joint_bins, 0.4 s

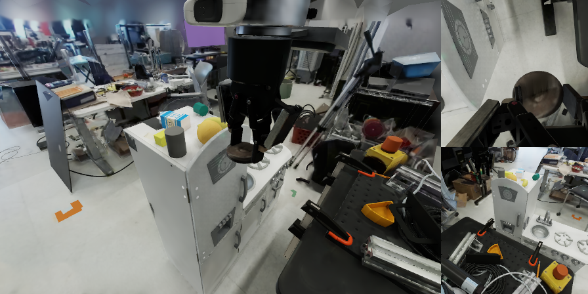R joints 7 5 22 -132 -2 137 -51, 458 257 193, 1 2 -100, -99 15 0, 51. Camera 312 462 367, 59 -58 -57, -70 -71 0

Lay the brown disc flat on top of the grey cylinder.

134 175 119 214 118 87 134 28
